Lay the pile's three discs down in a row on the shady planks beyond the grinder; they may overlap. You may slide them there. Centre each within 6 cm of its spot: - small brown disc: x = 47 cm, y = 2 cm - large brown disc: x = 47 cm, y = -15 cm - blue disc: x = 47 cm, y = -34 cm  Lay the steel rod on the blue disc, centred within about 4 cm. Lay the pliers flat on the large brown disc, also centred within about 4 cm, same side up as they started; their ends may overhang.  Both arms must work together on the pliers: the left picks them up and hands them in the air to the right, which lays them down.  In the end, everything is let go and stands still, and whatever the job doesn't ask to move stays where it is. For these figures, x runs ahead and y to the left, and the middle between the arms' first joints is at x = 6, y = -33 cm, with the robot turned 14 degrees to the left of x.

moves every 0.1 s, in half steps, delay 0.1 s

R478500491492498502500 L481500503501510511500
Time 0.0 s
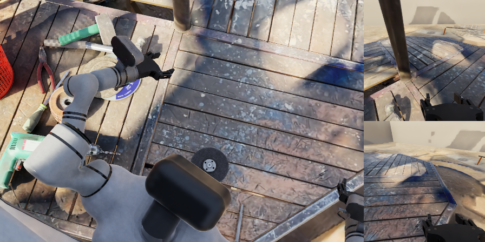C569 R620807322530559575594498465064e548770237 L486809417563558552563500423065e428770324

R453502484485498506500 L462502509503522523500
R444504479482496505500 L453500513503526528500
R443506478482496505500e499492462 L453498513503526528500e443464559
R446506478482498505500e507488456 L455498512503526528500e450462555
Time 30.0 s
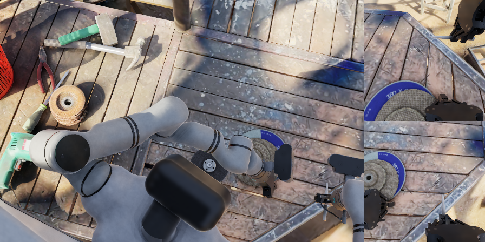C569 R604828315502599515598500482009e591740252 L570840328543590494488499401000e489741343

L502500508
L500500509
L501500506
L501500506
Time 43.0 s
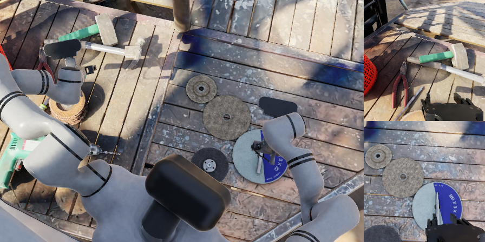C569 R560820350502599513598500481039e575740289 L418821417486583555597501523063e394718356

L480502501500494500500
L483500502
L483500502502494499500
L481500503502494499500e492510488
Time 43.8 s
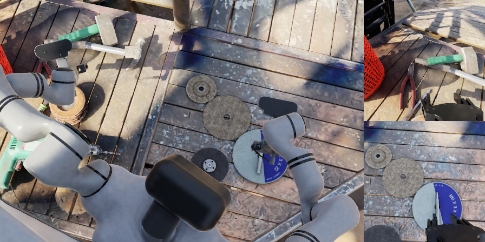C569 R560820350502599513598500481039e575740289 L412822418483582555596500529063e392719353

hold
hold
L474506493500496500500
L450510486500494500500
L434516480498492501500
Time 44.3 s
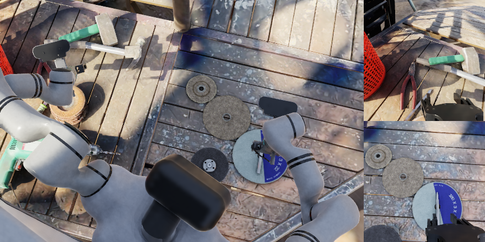C569 R560820350502599513598500481039e575740289 L409823417483582555595500530063e391719351

L435518484500494500500
L461510491e486510473
L468512490500496500500e490514476
L469520492
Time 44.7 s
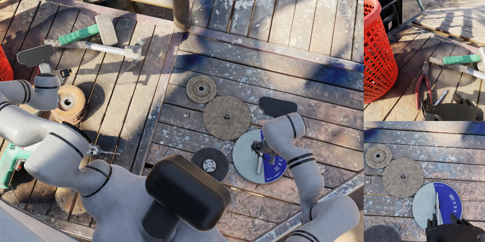C569 R560820350502599513598500481039e575740289 L399825415481581555594500533063e387719346

L460520489498494501500
L481512494
L487512496
L485516497e495518482
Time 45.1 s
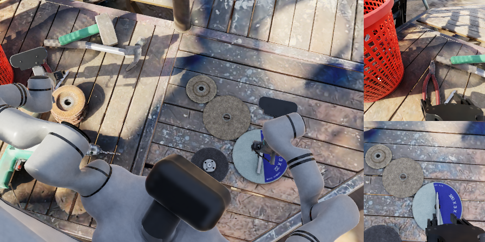C569 R560820350502599513598500481039e575740289 L393828414480582554593500536063e386720344

L482516496e494520480
L487514493
L488512495
L490510498
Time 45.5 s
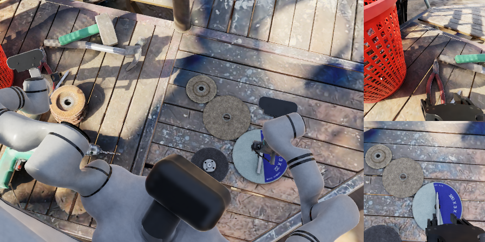C569 R560820350502599513598500481039e575740289 L390830414480582554593500536063e386723341

L490510498
L490510498
L494506497e498512488
L498504496e499510489
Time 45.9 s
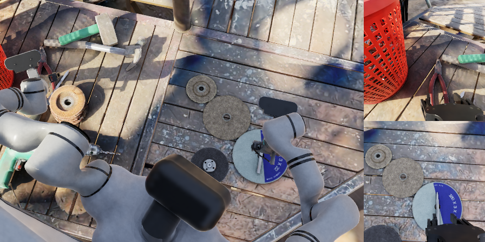C569 R560820350502599513598500481039e575740289 L388831414480582554594500535063e386724341

L499504494
L500504496
L500502496
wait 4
L497514506
L493526513
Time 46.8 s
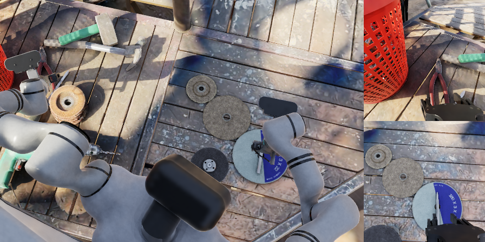C569 R560820350502599513598500481039e575740289 L387832414479582554593500536063e386726340

L498528517
L502528517
L500522513e511528499
L501518511500502500500e508526494
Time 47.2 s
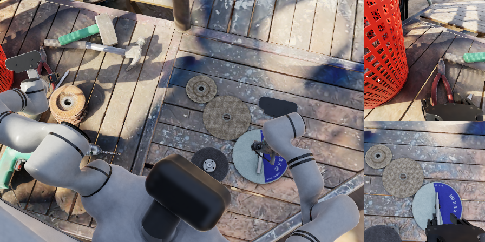C569 R560820350502599513598500481039e575740289 L386837417479582554594501535063e388730341

L502512504501500497460
L503504501500500500460
L501500502500500500460
L501500502500500500460
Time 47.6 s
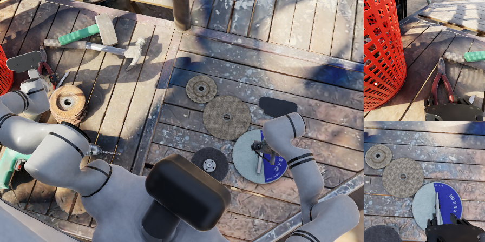C569 R560820350502599513598500481039e575740289 L386839418480582554594500535050e389733341

L501500502500500500460
L501500502500500500460
hold
hold
L502482504
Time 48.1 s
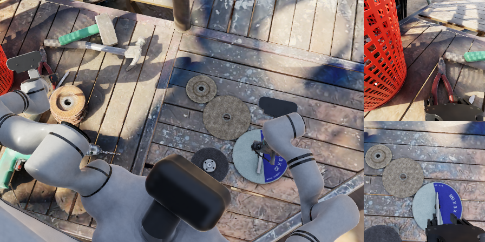C569 R560820350502599513598500481039e575740289 L386839418479582554594500535050e389732341

L500466504
L498454510
L496454509
L504456512
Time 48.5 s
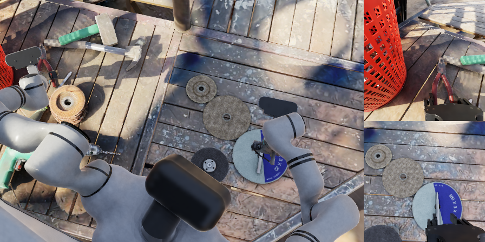C569 R560820350502599513598500481039e575740289 L387833418480582554594500535050e387727342

L508456512
L505472509
L500488509
L499496503
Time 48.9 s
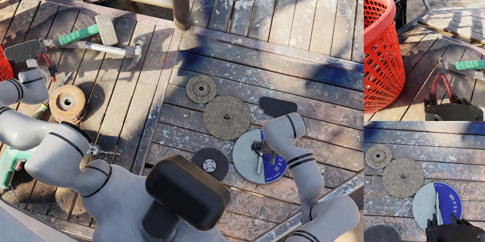C569 R560820350502599513598500481039e575740289 L388827419480582554594500535050e386722343

L500496504
L500496504
L500496504
L499496503
L499496503
L499496503
L497496504
L497496504
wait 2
L519476506500510504490
L539454509498522510490
L534460509499518507490
L537468506497522508490
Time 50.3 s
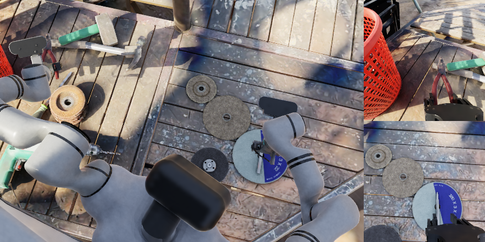C569 R560820350502599513598500481039e575740289 L393822421482581555596504526050e386718344

L551468498495532512490
L542476503498522505490
L538482500498520505490
L553482493494530510490
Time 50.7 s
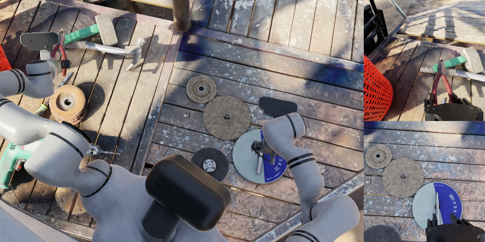C569 R560820350502599513598500481039e575740289 L402816421487582556599510509050e387712347

L546486498496522505490
L543488500497520504490e504492507
L556490491493530508490e508488512
L551490494496522502490
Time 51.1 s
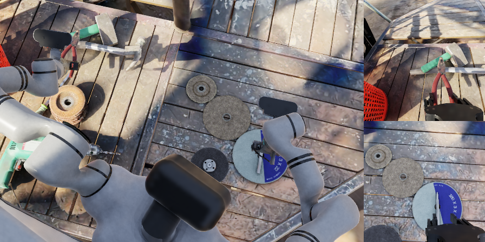C569 R560820350502599513598500481039e575740289 L412814419493583555598516489050e388709349

L545490495496520502490
L555494489492530506490
L552494496495522503490
R494492505503488501510 L552492496496522502490
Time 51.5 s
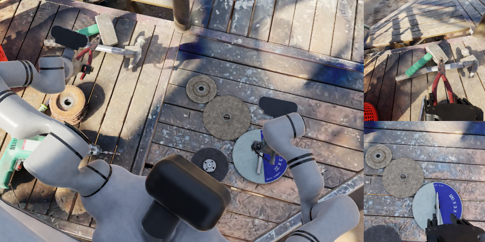C569 R560820350502599513598500481039e575740289 L422812417500586552594517471050e391706353

R487486509505478502510 L558496486492530506490
R490490507505486502507 L552496491494522501490
R490490507504486503500 L551494494496522500490
R488486511505478502500 L558498486492530502490
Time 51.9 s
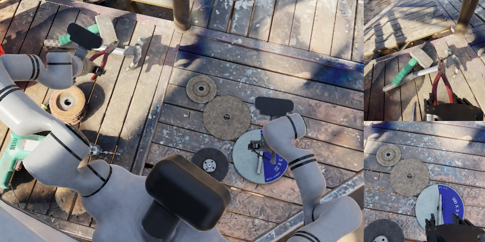C569 R558818351500599516600502493049e576739288 L432812415506588547587519454050e394703357

R489488510505486502500 L552496491495520498490
R489490510504486503500 L551496494495520498490
R486488512505478502500 L559502483492530502490
R489490510505486502500 L552496491495520498490e514502513
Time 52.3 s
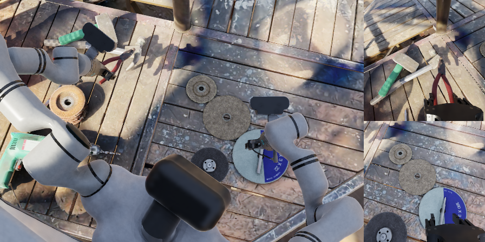C569 R556816353496598519600503507049e577738288 L442812412514590541576517437050e398701360

R487490509504486503500 L550496492495520498490e513502511
R485488510504478503500 L557506479490528498490
R489490510505486502500 L553502484494520497490
R490490512505486502500 L555498489495520496490
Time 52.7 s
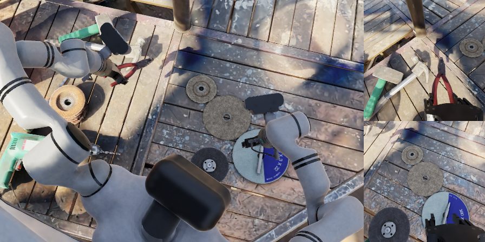C569 R553814355492597521598504520049e577737288 L453812409521592533563513424050e402700364

R484488513505478502500 L561504479492532497490
R488490511504486503500 L553502486493520495490
R488492511504486503500 L553502486492518493490
R484490513505480502500 L561506478491528496490
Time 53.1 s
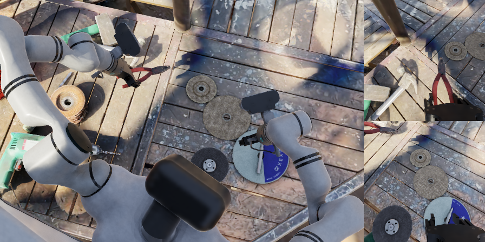C569 R550812357488597523594504533049e578736289 L463812407527593525548509413050e406701367

R488490511505486502500 L551502480493518495490
R488492511504486503500 L553502481495520494490
R482490514505478502500 L561508478492528493490
R486492512504486503500 L552504480492518493490
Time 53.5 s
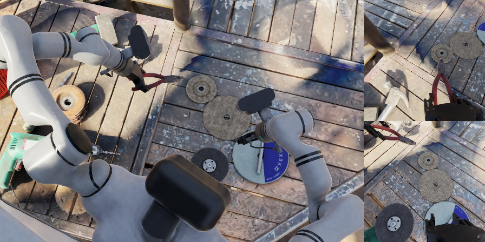C569 R547810359484596524589504546049e577736289 L473813403533593515530505405050e409705369

R485494510504486503500 L550504479492518493490
R480494513505478502500 L561506475494532492490
R483494511504486503500 L552504478494520492490
R483496511504486503500 L550506474494520492490
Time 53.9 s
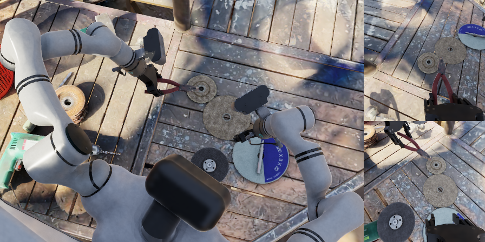C569 R544809361480595525582503557049e577735291 L483814399539592505513500401050e413711372

R478496514505478502500 L560508473495530491490
R481496512504486503500 L552504475494518492490
R483496511504486503500 L551504473494520492490
R478496514505478502500 L560506471495532491490
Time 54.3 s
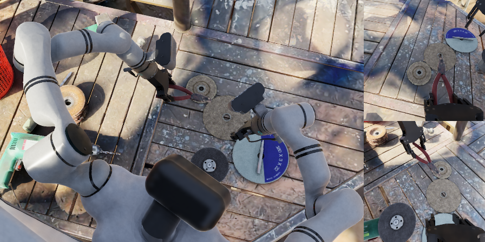C569 R542808363476594525574502567049e575734292 L492815395543590496496497400050e418717373

R481496512504486503500 L551502473495520491490
R481498512504486503500 L551504472495520491490e530536502
R478500514506478503500 L559508470497530490490e548546502
R480498510504486503500 L548506471495520491490
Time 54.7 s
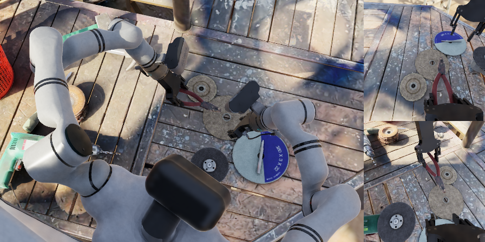C569 R538808366471593524564500577049e574733294 L502816392547587486476497403050e424724374

R493498504 L543504471496518493490
L546504476498522492490
L552500471495522491490
L532500479495512496490
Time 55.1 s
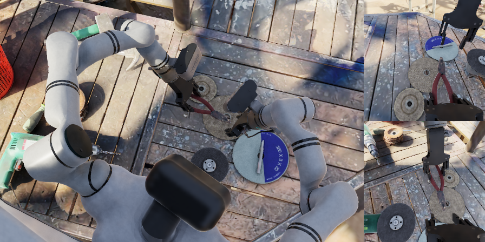C569 R537807367470592524562500579049e573733295 L510818387548585478461498408050e432729374

L527500482497510495490
L527500484499512494490
L528500481497510495490
L525500483498510496490
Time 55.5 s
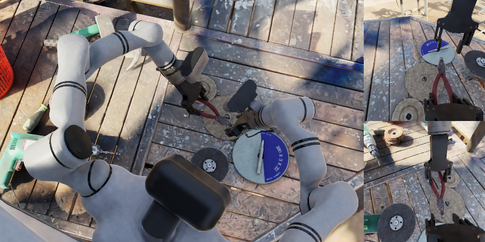C569 R537807367470592524562500579049e572733295 L514819385548583473454498411050e438731374

L520500487498508496490
L520498487498508496490
L519498485498506496490
L521498484498506496490
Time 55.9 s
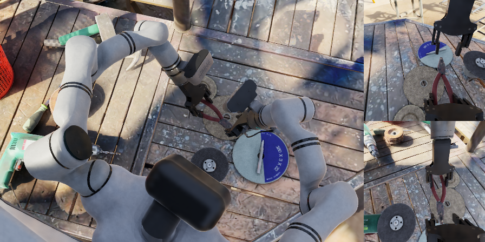C569 R537807367470592524561500579049e572733295 L517819383548583471448499414050e442732374

L517498489498506496490
L512496492
L508496494
L506496495
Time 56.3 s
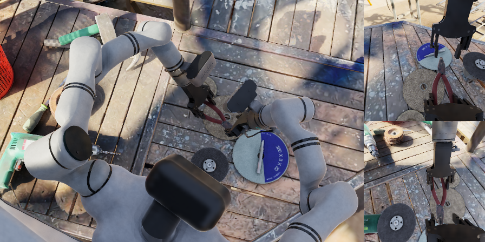C569 R537807367470592524561500579049e572733295 L519819382548582469446500416050e444733374

L506496495
L506496495
L508496494
L508496494
L506498495
L506498495
L506496495
L505496493
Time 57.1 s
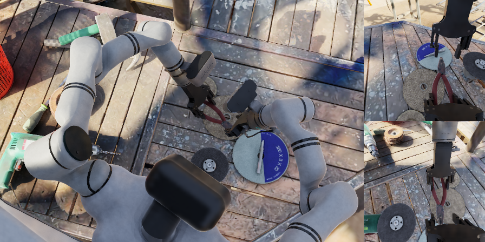C569 R537807367470592524561500579049e572733295 L519819382548582469446500416050e444733374

L505496493
L504498495
L504498498
L505498497
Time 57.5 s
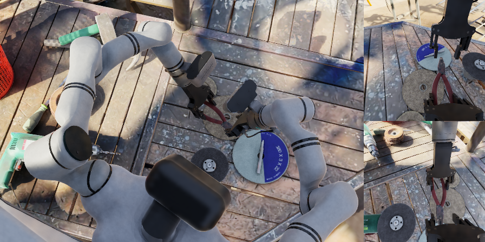C569 R537807367470592524561500579049e572733295 L519819382548582469446500416050e444733374

L504498495
L504498495
L504498495
R493522508 L504498495
R485538515499502503500 L504498495
R486532512 L504498495
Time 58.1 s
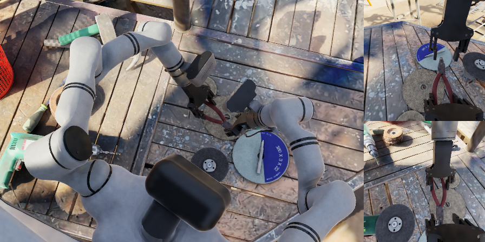C569 R536810368469592524562500579049e571734296 L519819382548582469446500416050e444733374

R488526508 L504498495
R489524510 L504498498
R492522506
R494518505
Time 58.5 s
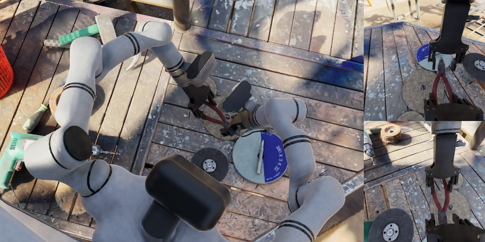C569 R534815370468592524562501578049e567736298 L519819382548582469446500416050e445733374

R496516505
R497510504
R497508504
R497512504
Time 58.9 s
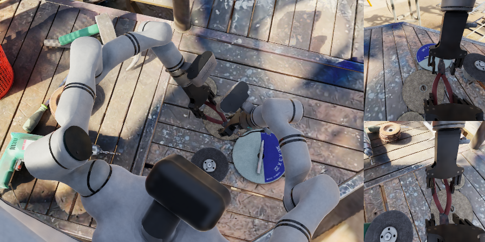C569 R533818371468592524562501578049e565736299 L520819382548582468446500416050e445733374

R497514504
R497510504
R497504504
hold
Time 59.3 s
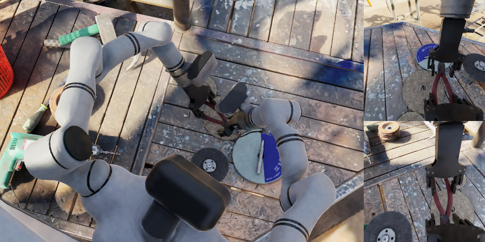C569 R532820371469592523562501578049e563737299 L520819382548582468446500416050e445733374

R501500502502500499460
R501500502502500499460
R499500498500500500463
R499500498500500500464
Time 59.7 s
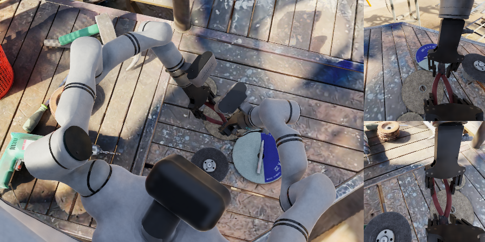C569 R532820372469592524562500578036e563737299 L520819381548582468445499416050e445733374

R499500498500500500464
R500500500500500500464
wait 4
R499500498498500501514
hold
